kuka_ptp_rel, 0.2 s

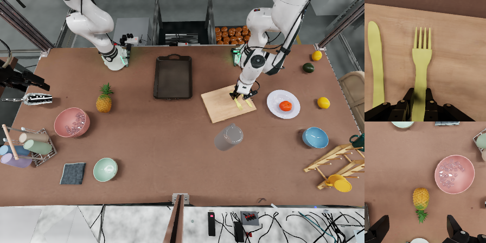R joints 5 -1 -9 -91 0 84 -5, 520 -556 455, -11 0 -99, 4 -100 0, 89. L joints -7 1 -15 -164 7 166 -55, 328 390 29, 2 2 -100, 42 -91 -1, 21. Camera 824 28 930, -33 -2 -94, 0 100 -2

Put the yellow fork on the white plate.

R: GRIP(89.6)
L: PTP_REL {A1 -0.08, A2 -5.09, A3 -1.37, A4 -0.64, A5 -5.54, A6 -4.11, A7 3.90}
L: GRIP(0.5)
